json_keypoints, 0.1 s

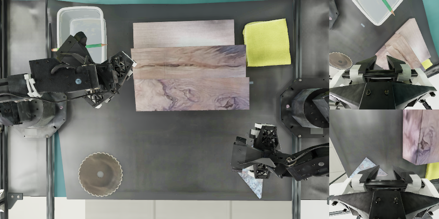R -109 -231 100, 12 20 -97, 99 -10 10, 43. L 75 155 181, 9 -4 -100, 74 -67 10, 32. Camera 0 13 857, -1 2 -100, 0 -100 -2
{"right": {"points": [-123.7, -255.0, 216.3, -140.2, -227.9, 96.4, -78.3, -234.0, 102.9]}, "left": {"points": [64.4, 160.4, 300.0, 94.4, 137.5, 183.1, 55.8, 172.7, 178.1]}}

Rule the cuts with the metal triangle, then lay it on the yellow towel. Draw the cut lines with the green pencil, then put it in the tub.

{"right": {"points": [-124.2, -270.4, 213.4, -157.6, -249.5, 95.8, -95.6, -238.7, 96.9]}, "left": {"points": [116.7, 213.4, 291.6, 140.1, 183.3, 174.8, 90.8, 202.6, 172.0]}}
